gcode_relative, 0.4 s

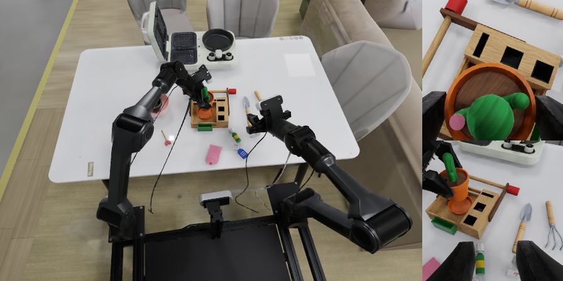R 280 -181 223, 79 31 -53, 37 -93 0, 33. L 453 -8 118, 14 -47 -87, -95 -30 0, 75. Camera -188 3 885, 50 -3 -87, -7 -100 -1

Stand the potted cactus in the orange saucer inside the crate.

T1 G91 G1 X0.0 Y0.0 Z0.0 A0.0 B0.0 C0.0 S32.8
T2 G91 G1 X-0.6 Y1.3 Z-26.3 A0.0 B0.0 C0.0 S62.5
